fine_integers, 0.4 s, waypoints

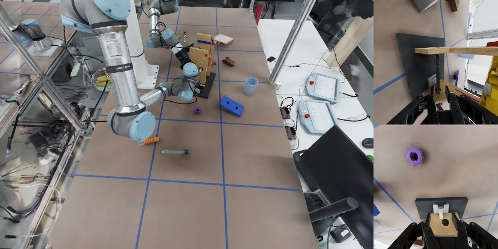R 425 -174 72, 13 46 -88, -96 28 1, 60. L 400 -52 103, 59 -43 -68, 67 -20 71, 33. Camera 414 -1141 1008, -3 58 -82, 100 6 0
42489,-17351,7207,-16252,21716,4230,6025,40031,-5235,10316,19520,13028,3557,3256

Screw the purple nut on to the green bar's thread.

43735,-27911,11435,-13632,26737,1565,5951,36499,6779,18880,22196,10070,2675,3242
